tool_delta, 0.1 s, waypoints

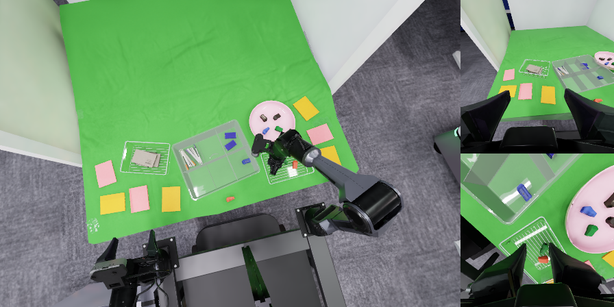R 173 790 165, 0 100 -1, 30 0 96, 40. L -283 632 -107, -18 51 84, 98 3 19, 100. Camera 884, 0 97 22, 100 0 0

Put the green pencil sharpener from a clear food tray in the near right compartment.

R443518525500500542501 L500500500
